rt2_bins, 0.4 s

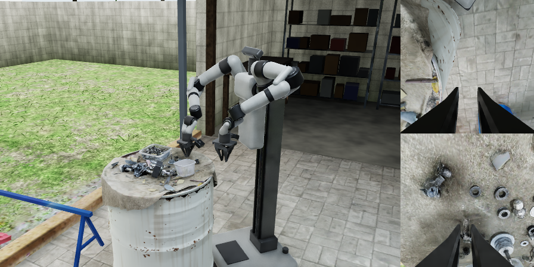R 373 1 47, 0 -1 -100, 85 52 0, 12. L 277 294 131, 0 1 -100, -59 81 1, 21. Camera 896 1711 823, -31 -89 -34, -94 33 0

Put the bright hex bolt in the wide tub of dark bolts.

0 175 85 175 130 129 132 255 128 128 128 128 128 128 196
